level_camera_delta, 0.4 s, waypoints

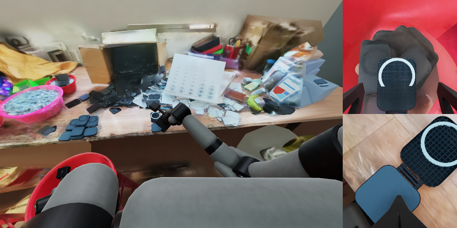R -64 543 447, -48 81 32, 56 1 83, 0. L -450 699 183, -12 86 50, 95 -5 31, 78. Base. Camera 562, 0 72 70, 100 0 0

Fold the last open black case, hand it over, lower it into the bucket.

R507500503501496499500 L505452502503506502501 B500500500
